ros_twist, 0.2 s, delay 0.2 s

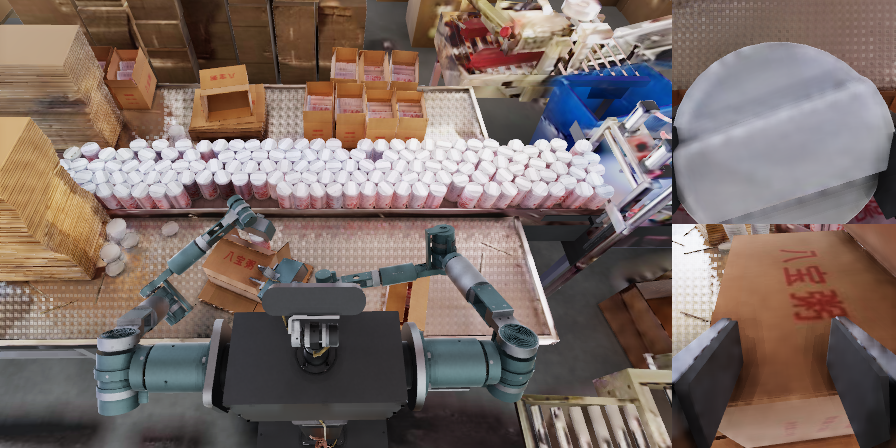R 364 202 165, 45 79 -41, 87 -50 0, 40. L 539 220 123, 19 -9 -98, -41 -91 0, 60. Camera -179 -14 1314, 54 -3 -84, -2 -100 2

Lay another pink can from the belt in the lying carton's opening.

right_twist: {linear: {x: 0.001, y: 0.002, z: 0.000}, angular: {x: 0.00, y: 0.00, z: 0.00}}
right_gripper: {position: 0.040}
left_twist: {linear: {x: -0.055, y: 0.027, z: -0.005}, angular: {x: 0.00, y: 0.00, z: 0.00}}
left_gripper: {position: 0.018}
